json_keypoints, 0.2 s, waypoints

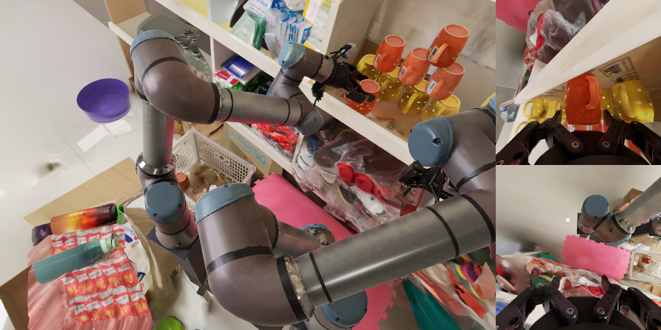R 253 -344 1077, 0 0 -100, -1 100 0, 88. L 600 -117 1056, 45 -79 -43, 87 50 0, 88. Camera -248 -144 1723, 49 28 -82, 49 -87 0
{"right": {"points": [253.8, -344.5, 1197.0, 254.0, -397.7, 1076.7, 252.9, -290.2, 1077.2]}, "left": {"points": [546.6, -23.0, 1107.2, 647.2, -90.6, 1056.2, 553.8, -144.0, 1056.1]}}

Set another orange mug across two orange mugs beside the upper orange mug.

{"right": {"points": [254.0, -344.5, 1196.9, 254.2, -397.8, 1076.7, 253.1, -290.2, 1077.2]}, "left": {"points": [546.5, -23.3, 1107.9, 645.6, -91.7, 1057.1, 555.8, -143.3, 1057.0]}}
